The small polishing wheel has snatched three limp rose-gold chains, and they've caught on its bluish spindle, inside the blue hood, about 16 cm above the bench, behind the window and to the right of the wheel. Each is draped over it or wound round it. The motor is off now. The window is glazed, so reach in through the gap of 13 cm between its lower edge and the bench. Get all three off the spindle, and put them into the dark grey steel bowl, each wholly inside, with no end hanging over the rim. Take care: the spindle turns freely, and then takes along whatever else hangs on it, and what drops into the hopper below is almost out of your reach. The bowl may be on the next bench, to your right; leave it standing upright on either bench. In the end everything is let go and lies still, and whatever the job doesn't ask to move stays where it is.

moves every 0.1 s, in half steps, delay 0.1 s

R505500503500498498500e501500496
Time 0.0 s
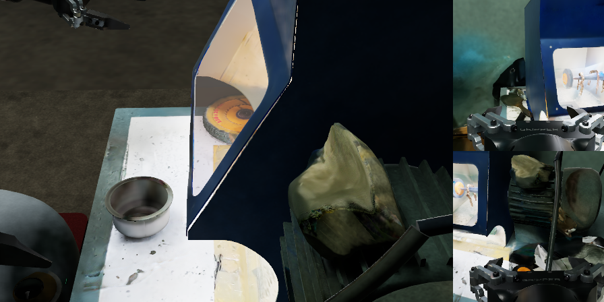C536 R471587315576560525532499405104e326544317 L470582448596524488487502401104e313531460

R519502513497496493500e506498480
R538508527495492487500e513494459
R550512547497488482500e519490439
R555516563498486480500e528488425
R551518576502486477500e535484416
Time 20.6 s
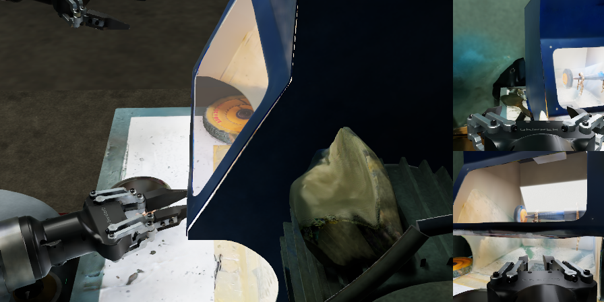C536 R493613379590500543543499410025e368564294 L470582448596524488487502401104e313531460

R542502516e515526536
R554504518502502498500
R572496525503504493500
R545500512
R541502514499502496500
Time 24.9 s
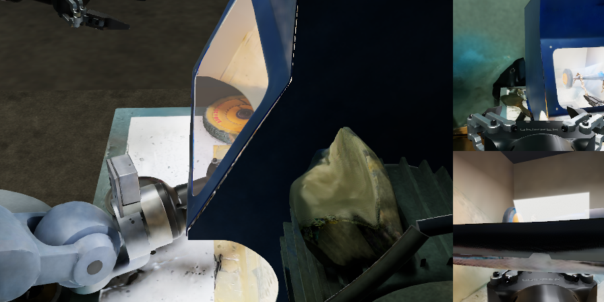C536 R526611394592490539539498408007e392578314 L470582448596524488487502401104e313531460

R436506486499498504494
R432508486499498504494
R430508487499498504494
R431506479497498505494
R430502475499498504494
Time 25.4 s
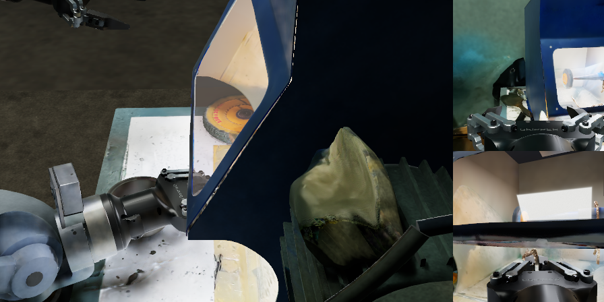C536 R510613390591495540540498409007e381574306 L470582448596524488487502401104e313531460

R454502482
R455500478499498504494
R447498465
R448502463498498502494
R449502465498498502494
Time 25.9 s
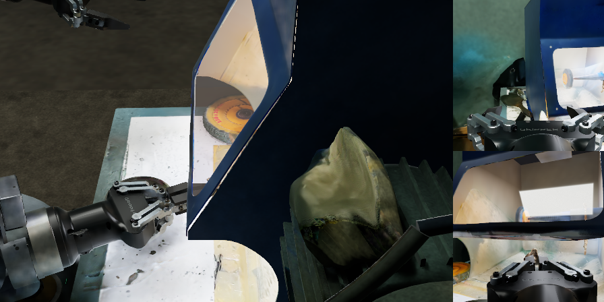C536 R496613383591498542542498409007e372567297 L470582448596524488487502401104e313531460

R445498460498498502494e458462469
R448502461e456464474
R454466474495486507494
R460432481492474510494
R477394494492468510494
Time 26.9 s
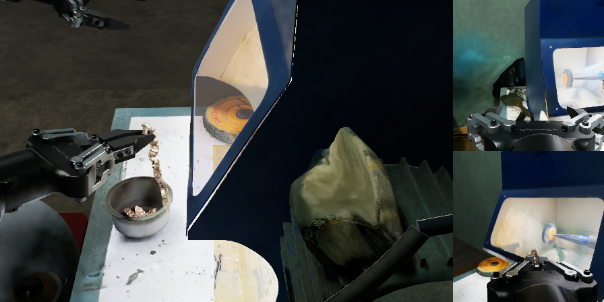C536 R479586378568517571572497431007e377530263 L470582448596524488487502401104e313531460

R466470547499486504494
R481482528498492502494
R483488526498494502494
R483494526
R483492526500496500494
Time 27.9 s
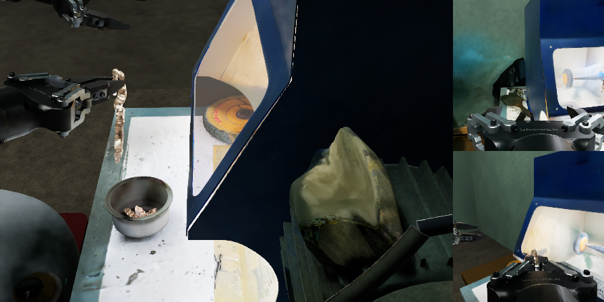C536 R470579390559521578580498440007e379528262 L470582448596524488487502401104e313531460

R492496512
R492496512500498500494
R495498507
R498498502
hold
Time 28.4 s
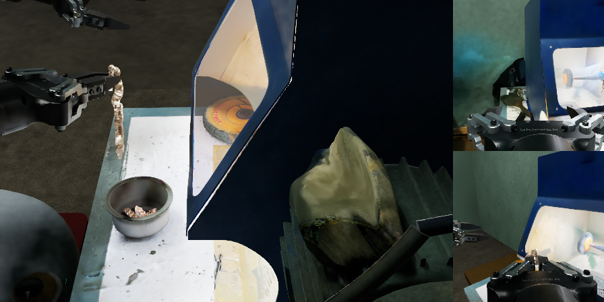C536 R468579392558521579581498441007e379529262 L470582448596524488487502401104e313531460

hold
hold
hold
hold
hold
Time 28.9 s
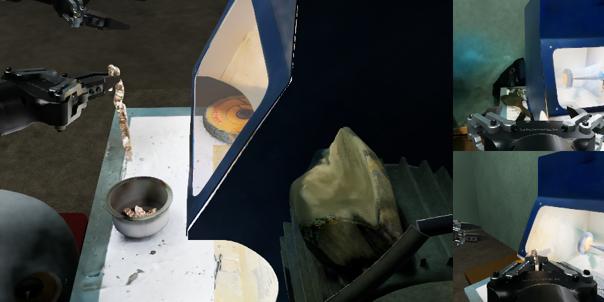C536 R468579392558521579581498441007e379529262 L470582448596524488487502401104e313531460

hold
hold
hold
hold
hold
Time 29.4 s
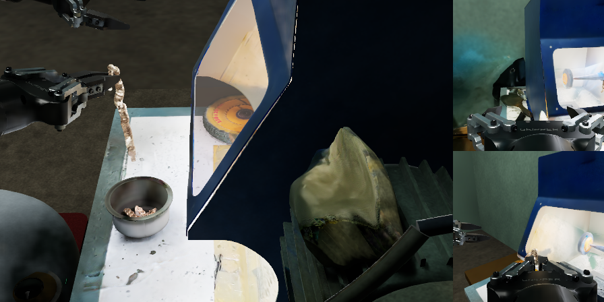C536 R468579392558521579581498441007e379529262 L470582448596524488487502401104e313531460

hold
hold
hold
hold
hold
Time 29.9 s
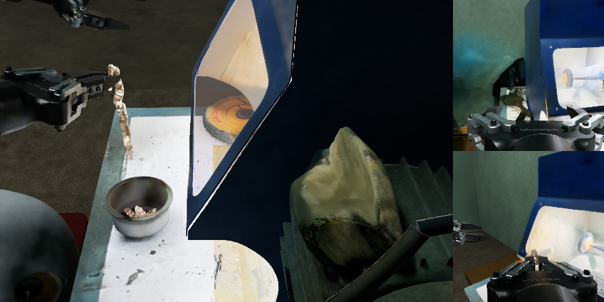C536 R468579392558521579581498441007e379529262 L470582448596524488487502401104e313531460

hold
hold
hold
hold
hold
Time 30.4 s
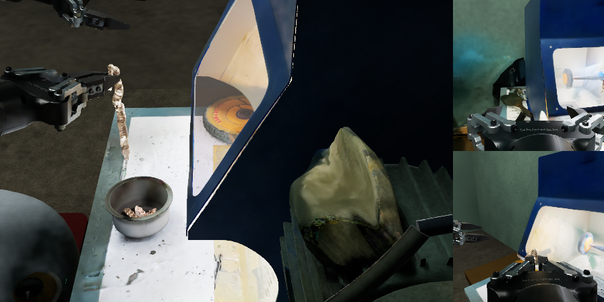C536 R468579392558521579581498441007e379529262 L470582448596524488487502401104e313531460

hold
hold
hold
hold
hold
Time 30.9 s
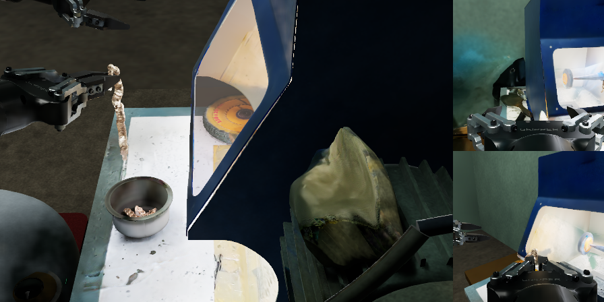C536 R468579392558521579581498441007e379529262 L470582448596524488487502401104e313531460

hold
hold
hold
hold
hold
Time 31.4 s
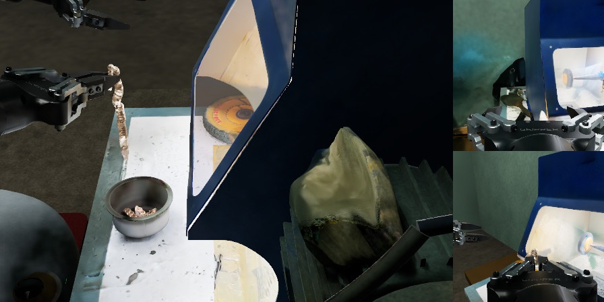C536 R468579392558521579581498441007e379530263 L470582448596524488487502401104e313531460

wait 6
R506518499
R510538498
R515552493
R515554493
R513562493493500505494
R509572494487500509494
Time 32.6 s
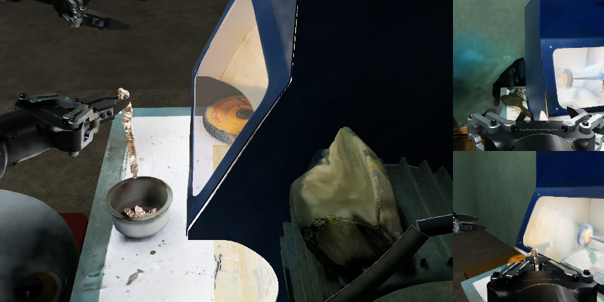C536 R471588392557522579581499442007e378535265 L470582448596524488487502401104e313531460

R507574497482500512494
R502578498481500516494
R502552500486500511494
R502554502484502511494
R500564502480502514494
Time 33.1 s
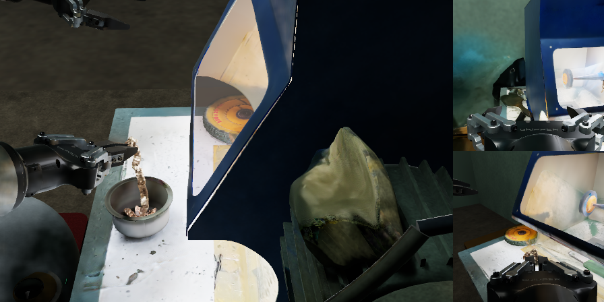C536 R471605391554539575582499442007e380541268 L470582448596524488487502401104e313531460

R501546504486500511494
R503538504485500509494
R503542506484500511494
R502538508486500511494
R503524504491500506494
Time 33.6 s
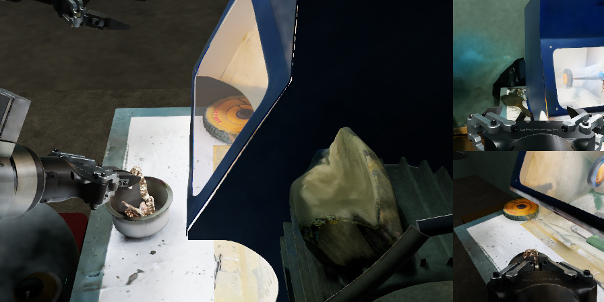C536 R471617392549555568582499442007e382547272 L470582448596524488487502401104e313531460

R500520502491500506494
R500524502491502506494
R503518504493502505494
R500518502493500505494
R502514502494500503494
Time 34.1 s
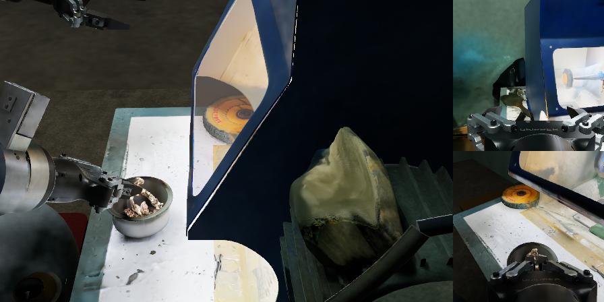C536 R471622393546563563581499442007e384551275 L470582448596524488487502401104e313531460

R501514504494500503494
R498516502495500505494
R502514502494500503494
R502510502
R500506502498500500520e516498497
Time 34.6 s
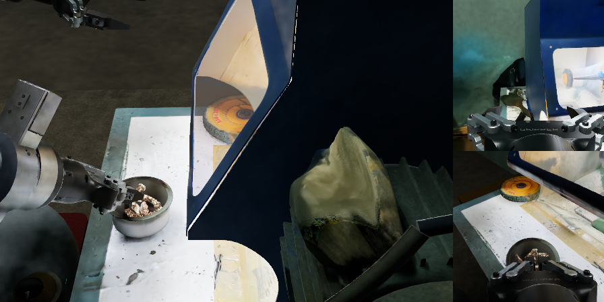C536 R471625393543566561582499442007e386553276 L470582448596524488487502401104e313531460

R500504500498502500520e513496495
R502504498498500500516
R500502498500500500505
hold
R499504496
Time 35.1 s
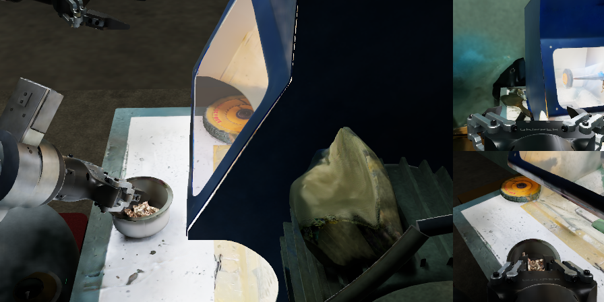C536 R471625394543567561582499442024e388553276 L470582448596524488487502401104e313531460

R500504498
hold
hold
hold
hold
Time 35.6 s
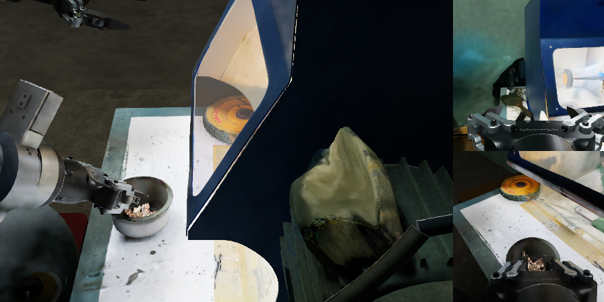C536 R471625393544567560581499442024e387552276 L470582448596524488487502401104e313531460

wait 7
R501454496
R502410491502502498500
R514416479511512486500
R512456465520518478500
R502496449518520478500e456452474
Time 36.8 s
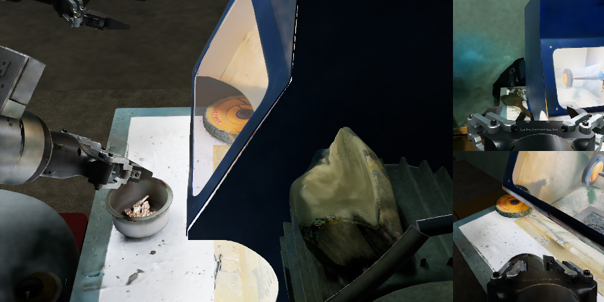C536 R473612390552560561578497437024e385547272 L470582448596524488487502401104e313531460

R508508444516522479500e464464482
R508512444517522481500
R506514444517522481500
R510512443516522479500
R512512445516522479500
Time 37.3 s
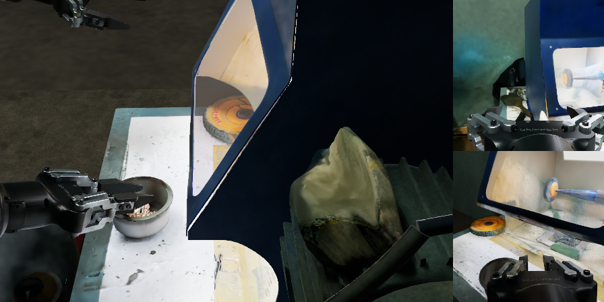C536 R476611378574536557563494423024e375541270 L470582448596524488487502401104e313531460

R514512444517522481500
R516512444517522481500
R523512451516524479500
R532512455514526479500
R552510472511528482500
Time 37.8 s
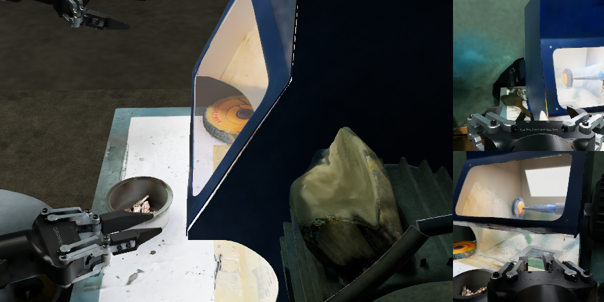C536 R481612366589511545545497411024e367548278 L470582448596524488487502401104e313531460

R573506486509530484500e485578590
R555500498506520491500e489556569
R553502500503518493500
R566502504499520494500
R578496516503522493500
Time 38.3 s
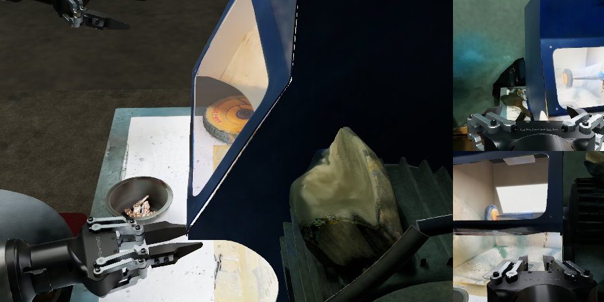C536 R495614364597500526526498404024e365562294 L470582448596524488487502401104e313531460

R550496507501514496500
R549496503501514496500
R563496500499520496500
R579488507501522494500
R549492503501514496500
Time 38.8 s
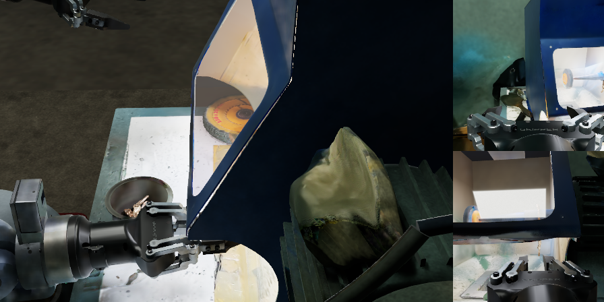C536 R510613367599496510510498401024e371573309 L470582448596524488487502401104e313531460

R546494497501512496500
R554494496499514496500
R561488499499514496500
R549492499499512496500
R538494497500508498500e545508504
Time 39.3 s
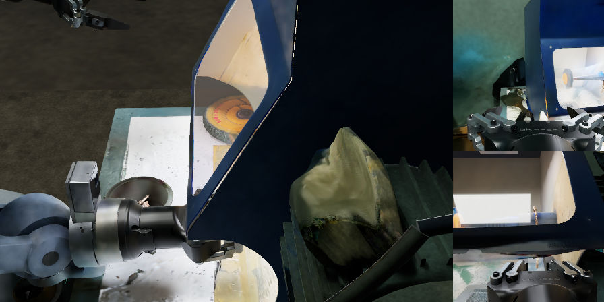C536 R522611367600492499499498400024e379578320 L470582448596524488487502401104e313531460

R530494498502504498500e545504489
R526492499
R520498500500502498500
R516498499
R516496501e527500491
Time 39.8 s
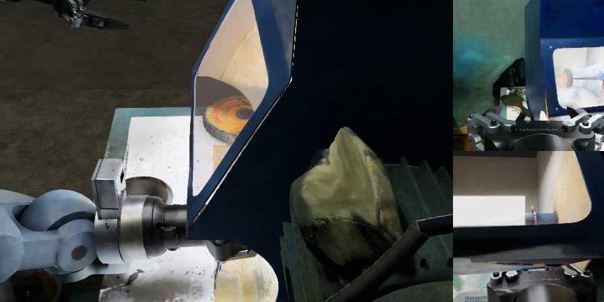C536 R529610366599491495495498400024e387579320 L470582448596524488487502401104e313531460

R516494499500502500500e530498486
R516492501
R515496501500502498500
R510498498
R504498501e509500496
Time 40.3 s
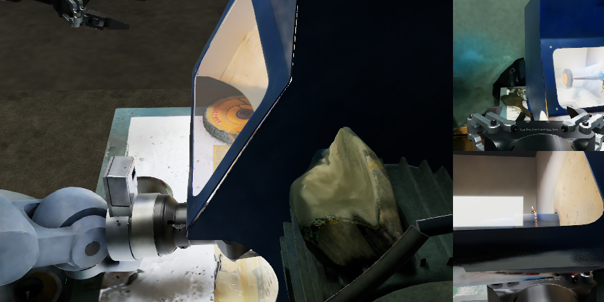C536 R532610366599490494493498400024e391579319 L470582448596524488487502401104e313531460

R502496500e509498492
R502496502
R504496499
R504496499
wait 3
R500500500500500500475
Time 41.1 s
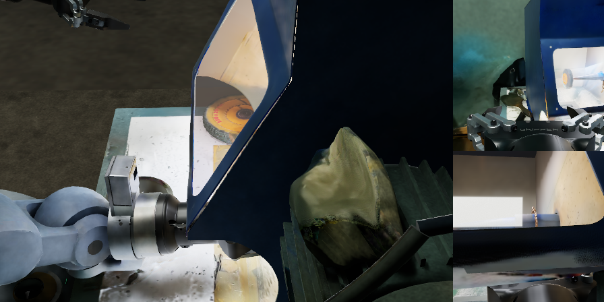C536 R532609366599490493493498400024e392579319 L470582448596524488487502401104e313531460

R500500500500500500475
R500500500500500500484
R500500500500500500494
R500500500500500500494
R500500500500500500494
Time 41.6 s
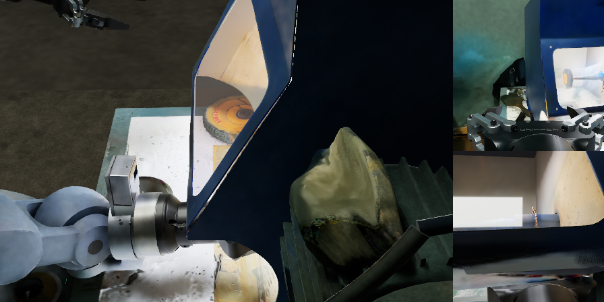C536 R532609366599490493493498400006e392579318 L470582448596524488487502401104e313531460

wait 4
R476504503500496502494
R452508505501494504494
R436516504501490506494
R432514507501486506494
R433510501499484504494
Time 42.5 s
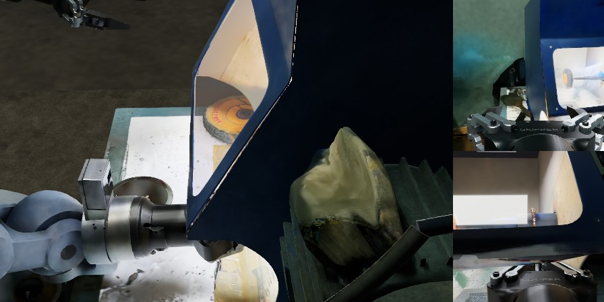C536 R523611366600492499498498400006e386577313 L470582448596524488487502401104e313531460

R431510503501482504494
R429510501501480506494
R427510500499480506494
R426506494499478504494
R423506492499476504494
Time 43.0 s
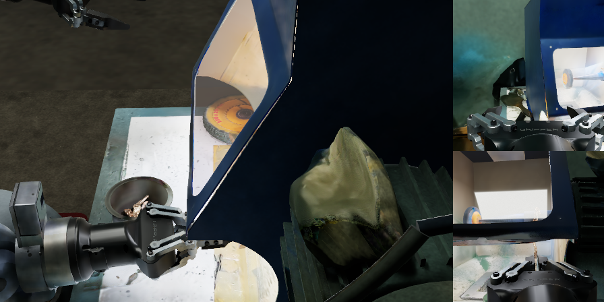C536 R506613366599496515515498401006e377569299 L470582448596524488487502401104e313531460

R448504492499484504494
R448502494501484504494
R437498490501478504494e475452452
R440506485499482504494e474456458
R449476487499478504494
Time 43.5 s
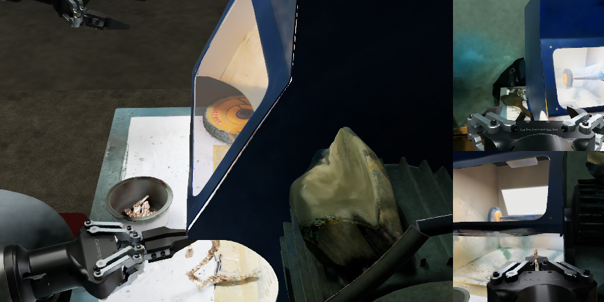C536 R491613363594499533533498406006e373557284 L470582448596524488487502401104e313531460

R446448494497468505494
R464418501495466505494
R485400519497468505494e525400428
R498414523498474502494e520428453
R497442517498480502494
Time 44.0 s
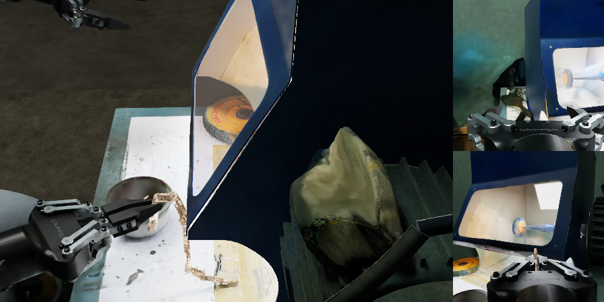C536 R483598363583505556556497417006e377536266 L470582448596524488487502401104e313531460

R495464515497482505494
R499466515496484503494
R501462514498484500494e515466483
R498462513498482502494
R491452516496482503494
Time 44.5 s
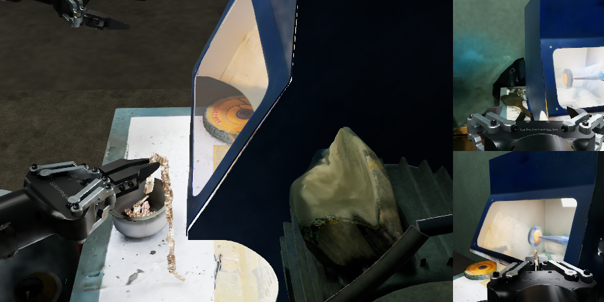C536 R482589366573509568568498427006e383524260 L470582448596524488487502401104e313531460

R484438525496480503494
R479428537498478502494
R475428541496478503494
R471444552498482502494
R471456561498484500494e498498500
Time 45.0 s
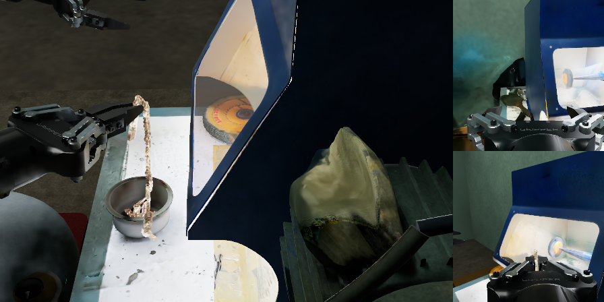C536 R477575373560514579580498440006e390509255 L470582448596524488487502401104e313531460

R481476540500490500494
R484484536502494500494
R481496540500494502494
R482490544
R491492526
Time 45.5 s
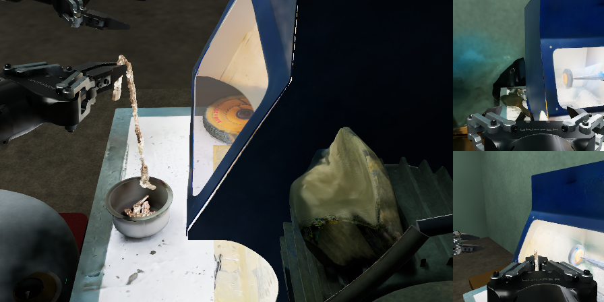C536 R472570384553515583585498447006e389512256 L470582448596524488487502401104e313531460

R492494520500498500494
R492496520
R492494522500496500494
R493496518
R495496515
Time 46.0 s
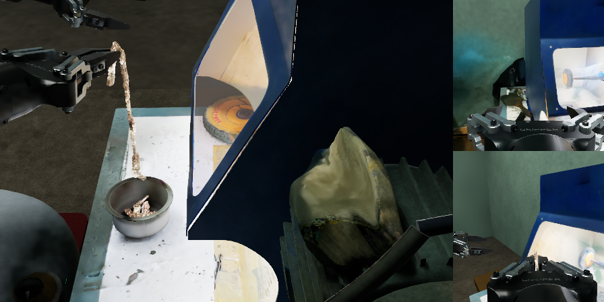C536 R470570389551516585586498449006e387517257 L470582448596524488487502401104e313531460

R492498514
R496496513500498500494
R496498513
R496496511
R495498507
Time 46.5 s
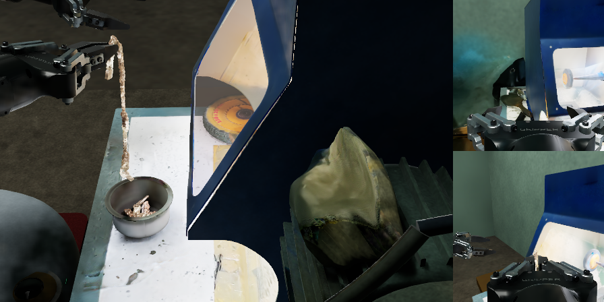C536 R469569392550516585587498450006e387519258 L470582448596524488487502401104e313531460

hold
hold
hold
hold
hold
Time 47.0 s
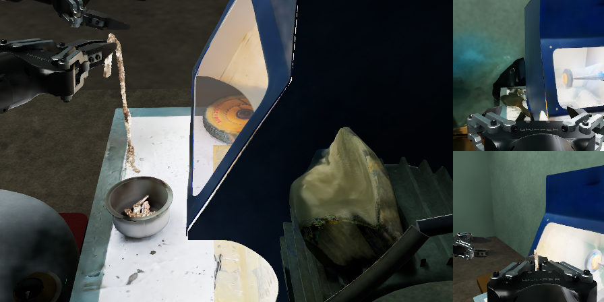C536 R468569392550516585587498450006e387520258 L470582448596524488487502401104e313531460

hold
hold
hold
hold
hold
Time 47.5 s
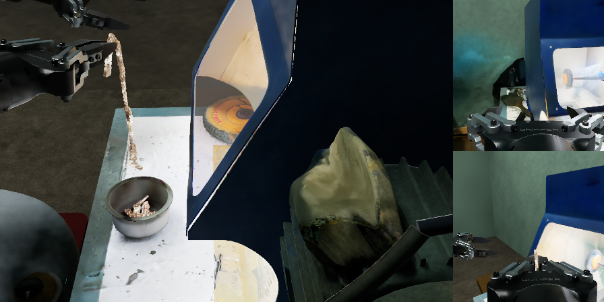C536 R468569392550516585587498450006e386520258 L470582448596524488487502401104e313531460

hold
hold
hold
hold
hold
